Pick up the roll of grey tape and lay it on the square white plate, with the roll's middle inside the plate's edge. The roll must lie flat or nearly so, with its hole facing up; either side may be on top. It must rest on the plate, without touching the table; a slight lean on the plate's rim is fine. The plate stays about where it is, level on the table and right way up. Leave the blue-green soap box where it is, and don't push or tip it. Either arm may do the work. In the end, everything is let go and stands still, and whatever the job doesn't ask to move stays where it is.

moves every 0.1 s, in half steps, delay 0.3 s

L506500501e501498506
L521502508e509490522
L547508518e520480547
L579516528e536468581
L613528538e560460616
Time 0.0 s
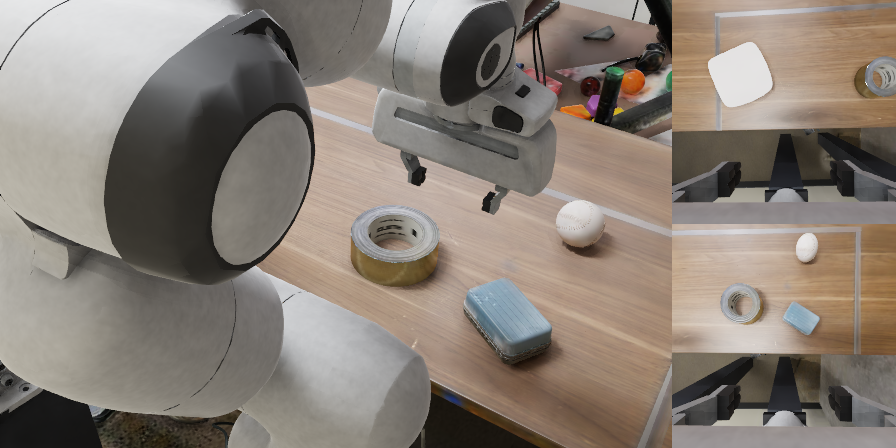C540 R537633424499600498583500445078e475546328 L433632491499600499583500444079e370546396

L642546543e587456644
L667566544494496501500e614460664
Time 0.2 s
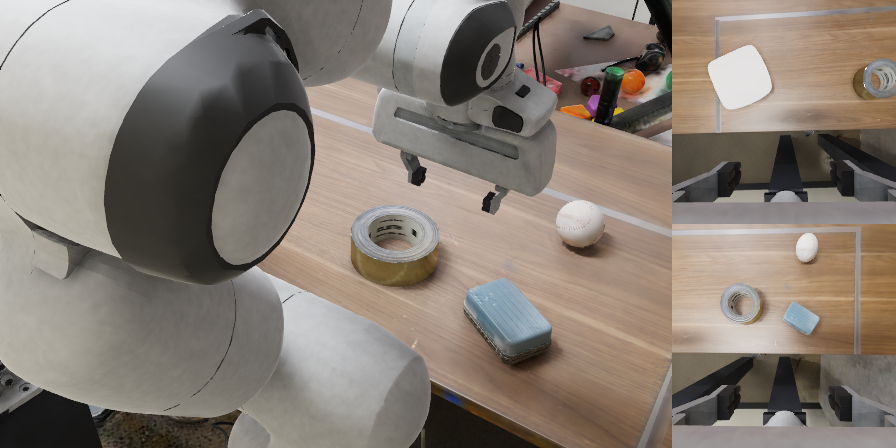C540 R537633424499600498583500445078e475546328 L436632492500600501582500443079e370545397

L686586542492496503500e641472674
L702608532493496504500e666490675
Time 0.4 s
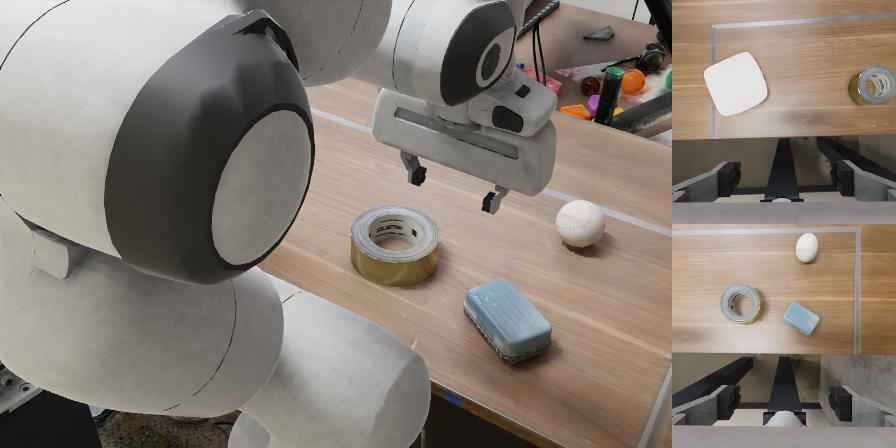C540 R537633424499600498583500445078e475546328 L443632494501600502582500443079e372543403

L710628520493496504500e684512666
L711644505493494504500e696534651
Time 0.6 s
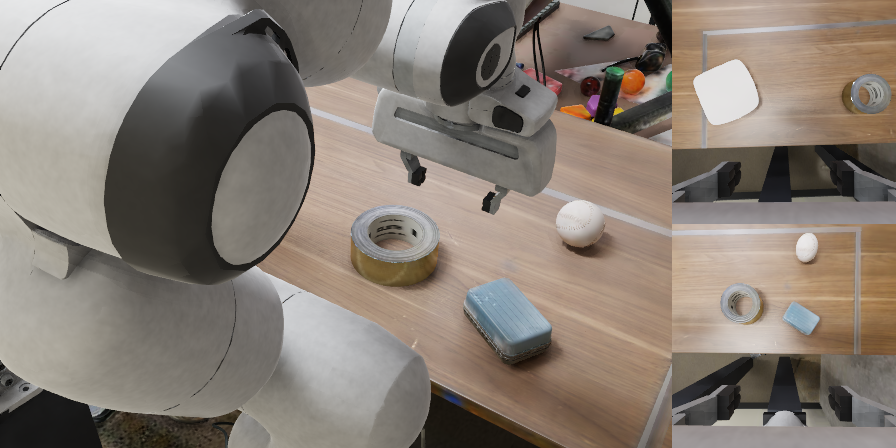C540 R537633424499600498583500445078e475546328 L454636496502600502582500443079e378541412

L705658488493494504500e699554630
L693664474496494505500e696572606
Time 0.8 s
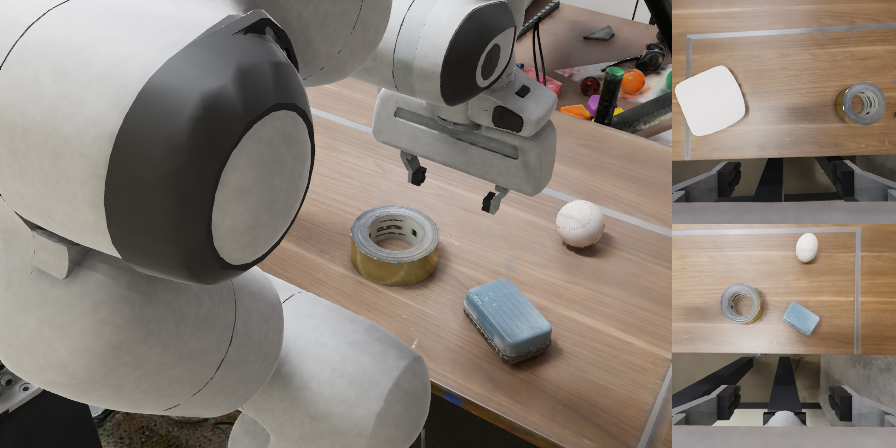C540 R537633424499600498583500445078e475546328 L467642497502600502582499443079e387539423

L674664465498494504500e685584581
L649656463498494504500e666588559
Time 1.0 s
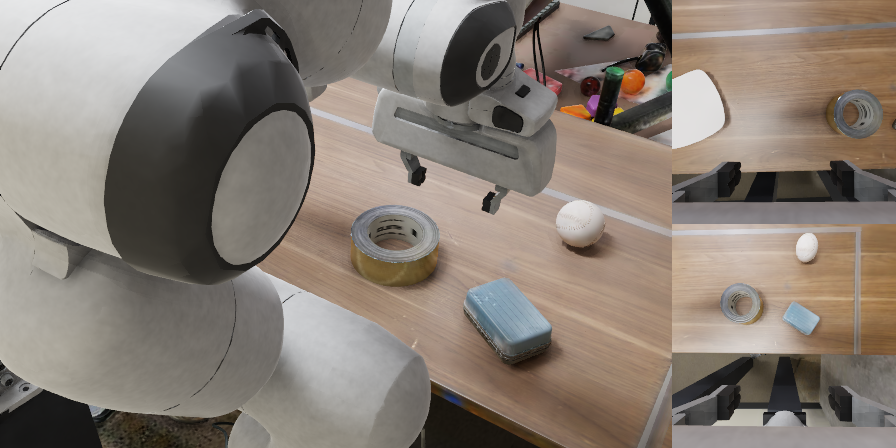C540 R537633424499600498583500445078e475546328 L482651496502600501583499444079e399541432

L621640467e643586540
L593616475e613576526
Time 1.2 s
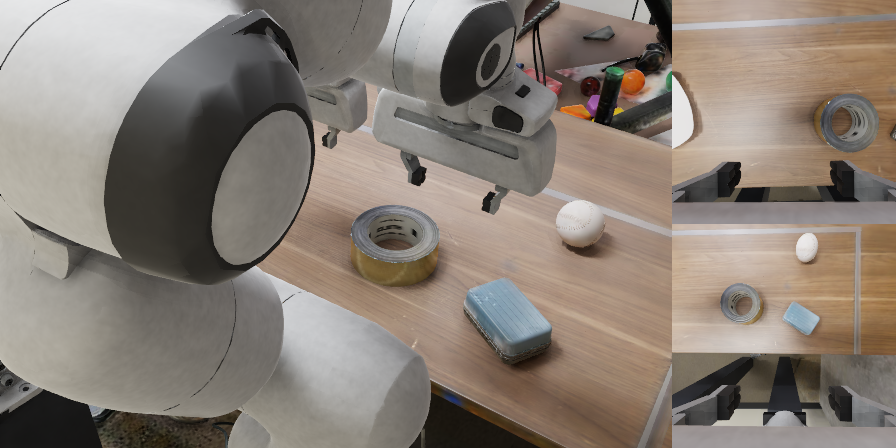C540 R537633424499600498583500445078e475546328 L495662492501600500583499444079e412544439

L567582486e579558517
L542550500e549538510
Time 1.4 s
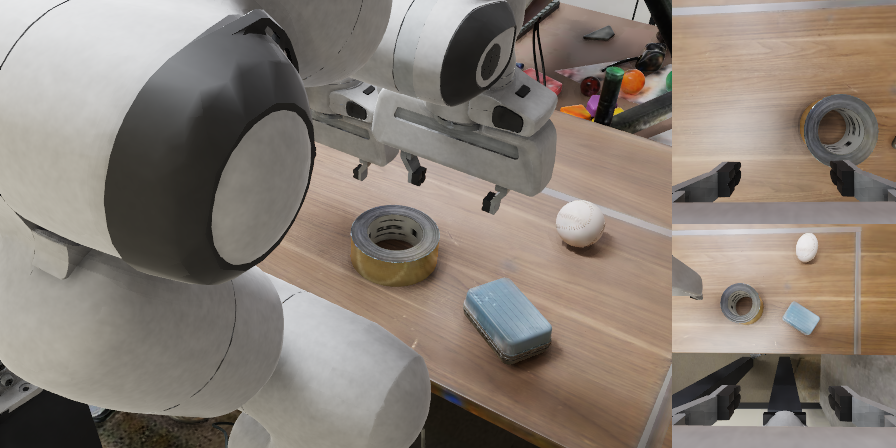C540 R537633424499600498583500445078e475546328 L505673488501600500583499444079e423550443

L526526507
L515512509
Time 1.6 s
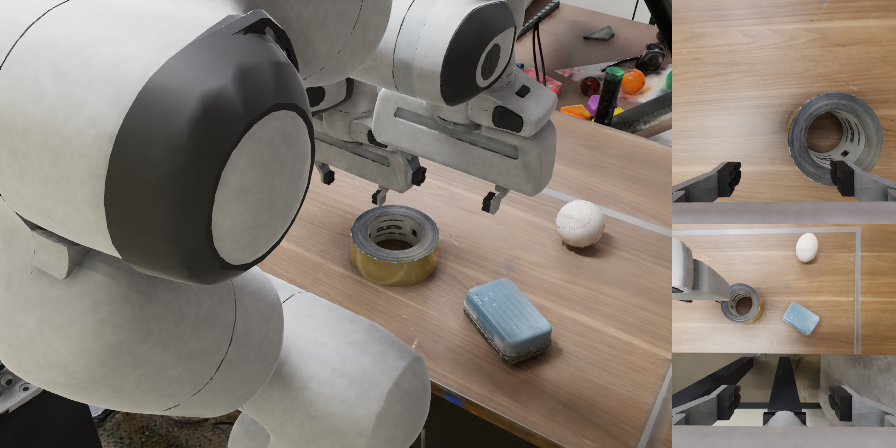C540 R537633424499600498583500445078e475546328 L511681485500600499583500444079e430555445

L511508507
L509510504
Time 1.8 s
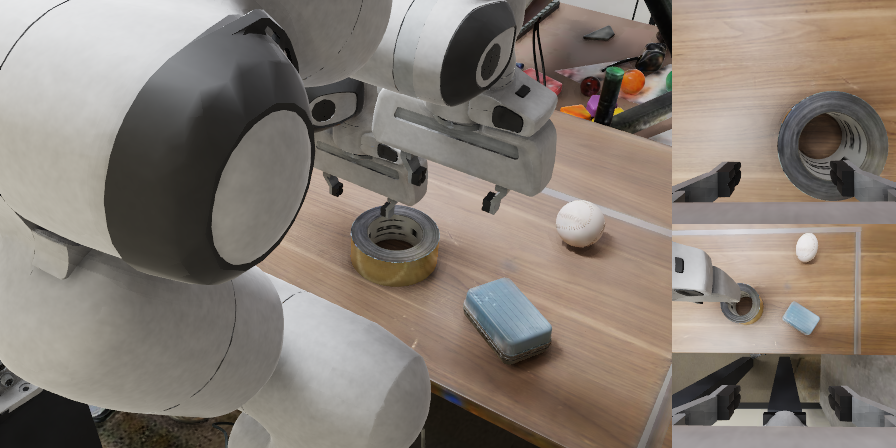C540 R537633424499600498583500445078e475546328 L514684484499600499583500444079e434557446

L508510502
L507510500
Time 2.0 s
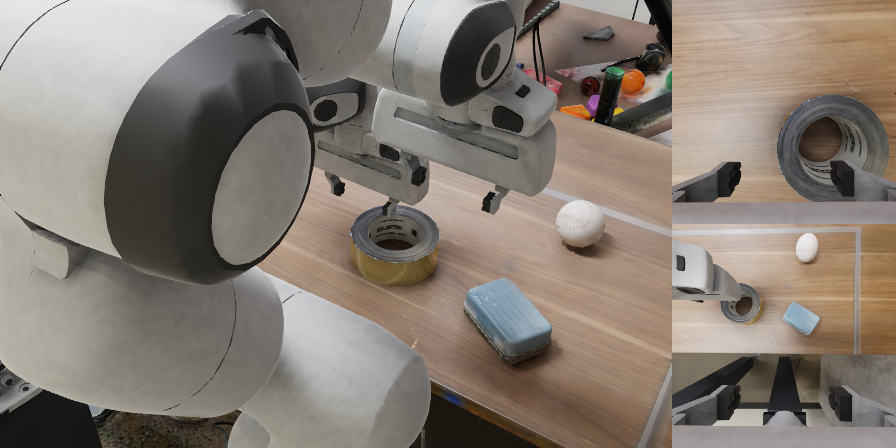C540 R537633424499600498583500445078e475546328 L514684485500600499583500445079e434557446

L504508500
L503504501
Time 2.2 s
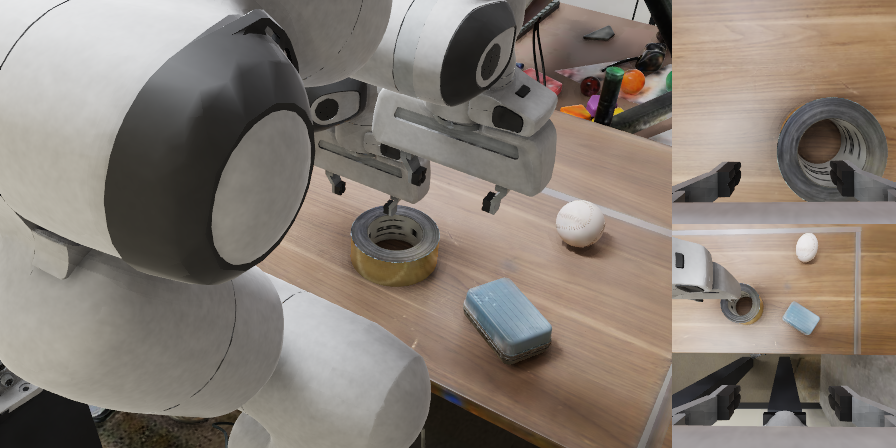C540 R537633424499600498583500445078e475546328 L515684485500600499584500445079e435558446

hold
hold
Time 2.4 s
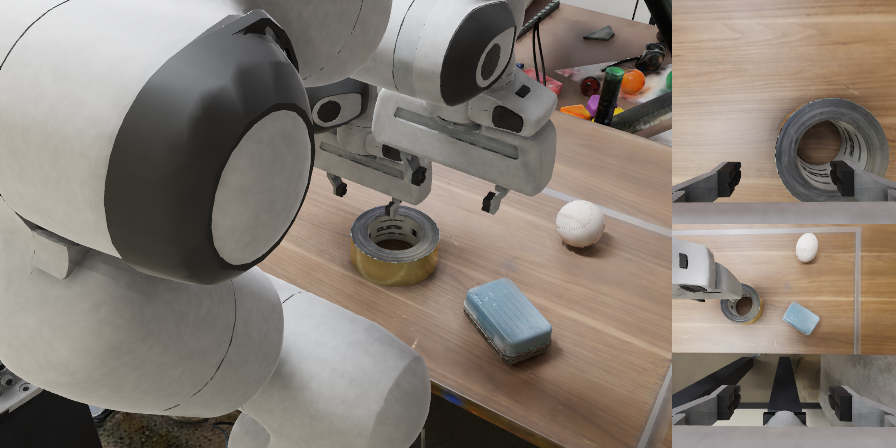C540 R537633424499600498583500445078e475546328 L515685485500600499584500446079e435558446

hold
hold
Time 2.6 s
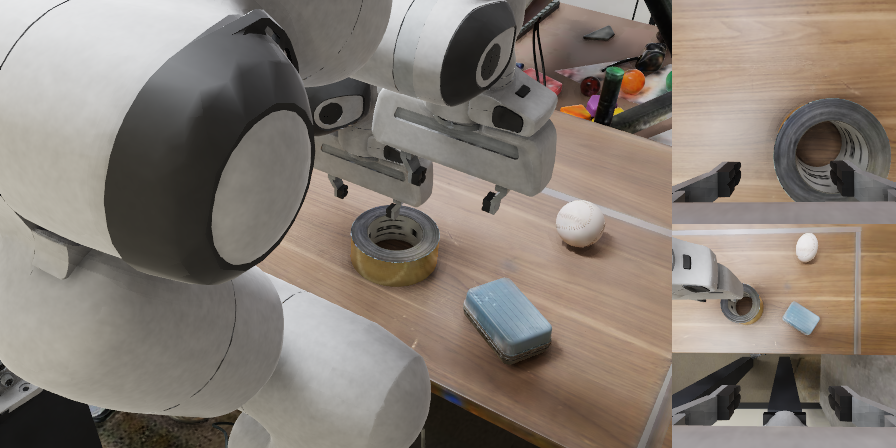C540 R537633424499600498583500445078e475546328 L516686485500600499584500446079e436559446

hold
hold
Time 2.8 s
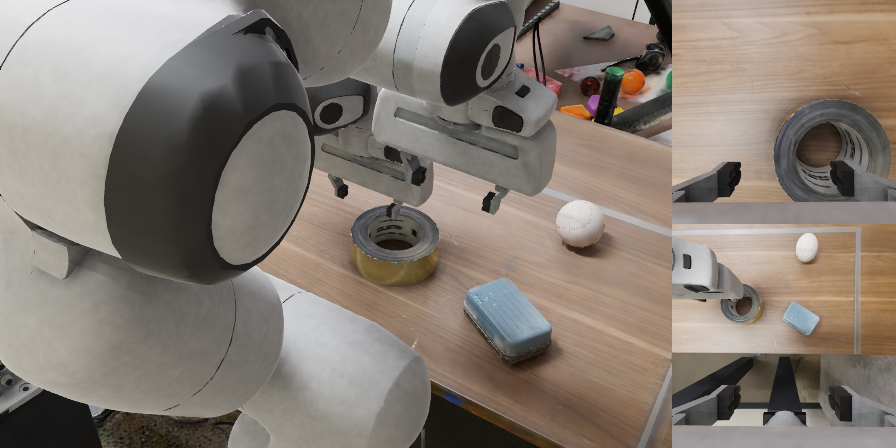C540 R537633424499600498583500445078e475546328 L516686485500600499584500446079e436559446

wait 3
L498512497
L498526497
L500544496
L499556494
L500560493
L501550494
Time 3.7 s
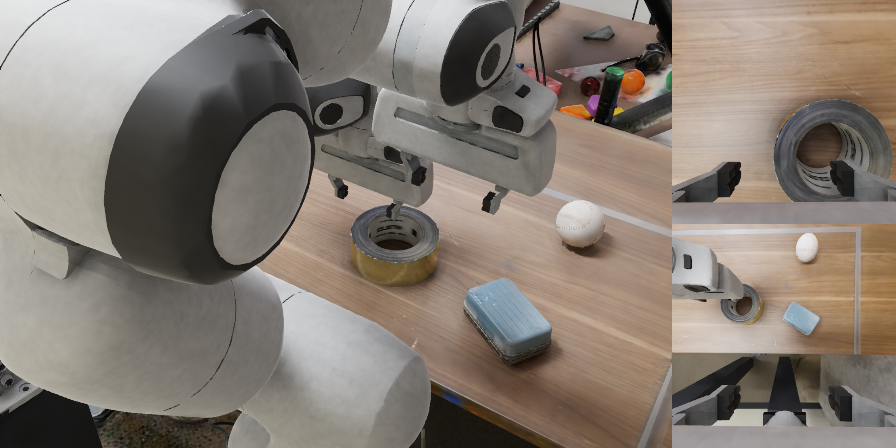C540 R537633424499600498583500445078e475546328 L516686485500600499584500446079e436559446

L502540496
L506532499
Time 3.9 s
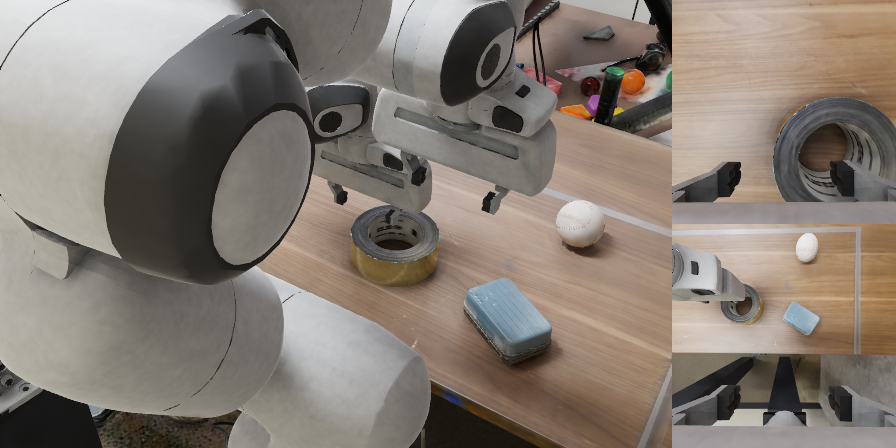C540 R537633424499600498583500445078e475546328 L515690485500600499584500446079e438561447

L506528499
L509526499
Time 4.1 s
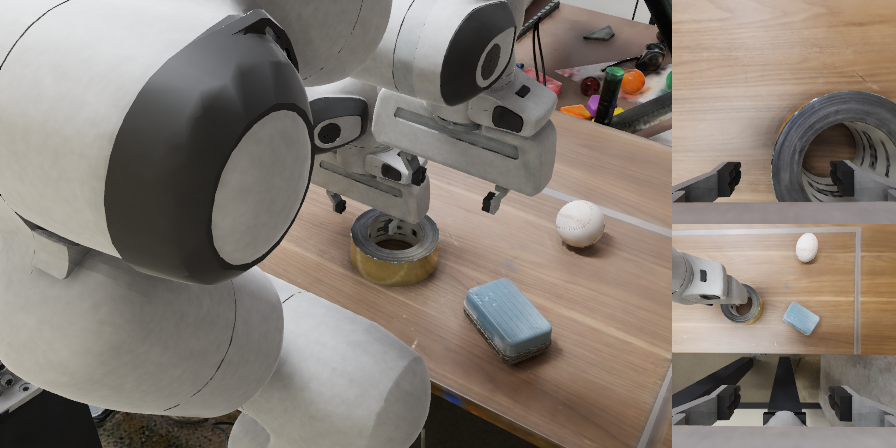C540 R537633424499600498583500445078e475546328 L515694485499600499584500446079e440562448

L509524499
L509524499
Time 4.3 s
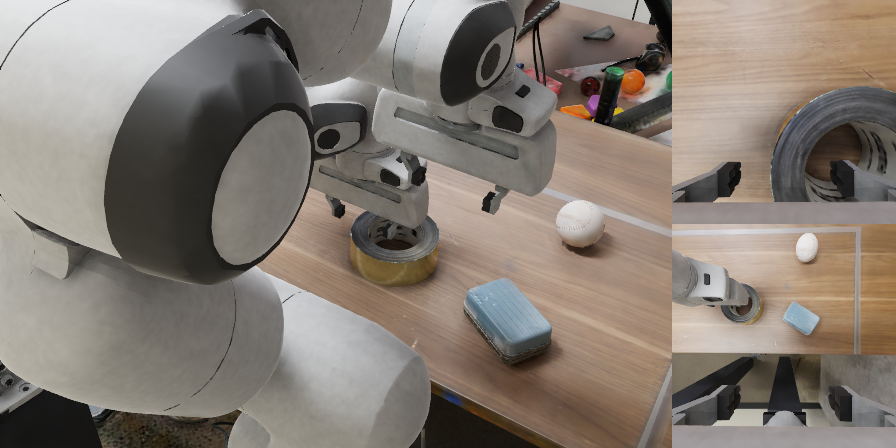C540 R537633424499600498583500445078e475546328 L515695485499600499584500446079e440563448

L509524499
L509520499
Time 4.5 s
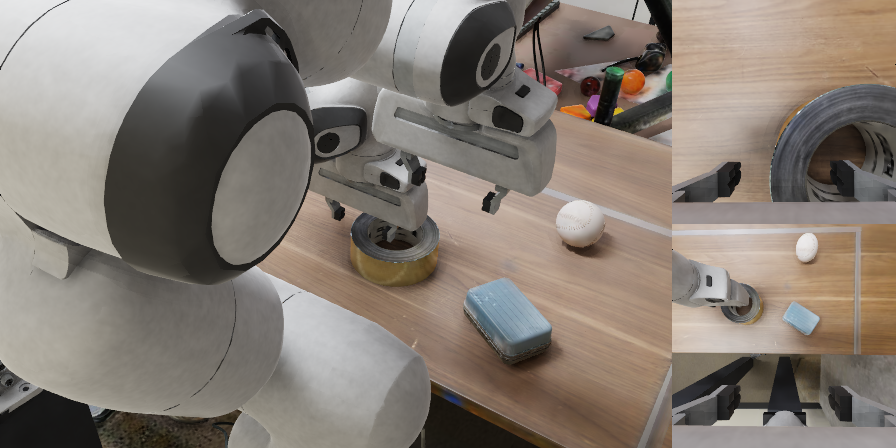C540 R537633424499600498583500445078e475546328 L515697485499600499584500446079e441564448

L509516499
L509512499
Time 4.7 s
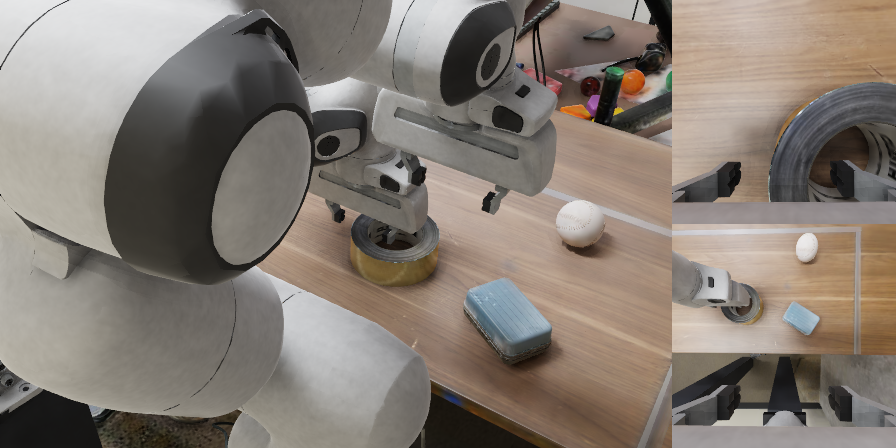C540 R537633424499600498583500445078e475546328 L515698485499600499584500446079e442565448

L509510499
L508508497
